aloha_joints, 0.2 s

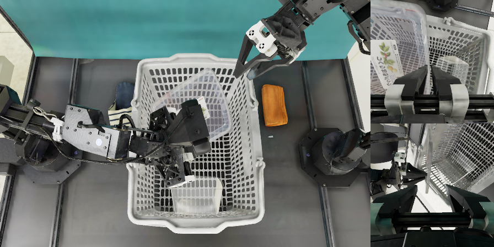R joints -29 -6 -28 37 96 46, 58 -101 466, -34 61 -72, 34 -63 -70, 48. L joints -18 1 -15 23 71 -33, -70 1 362, 19 -61 -76, -97 -26 -4, 4. Camera -239 21 953, 35 0 -94, 1 -100 0
[-0.317, 0.015, -0.262, 0.406, 1.237, -0.578, 0.06, -0.504, -0.105, -0.487, 0.644, 1.669, 0.800, 0.76]

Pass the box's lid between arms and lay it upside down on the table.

[-0.314, -0.031, -0.321, 0.241, 1.398, -0.413, 0.00, -0.512, -0.103, -0.493, 0.633, 1.677, 0.801, 0.77]
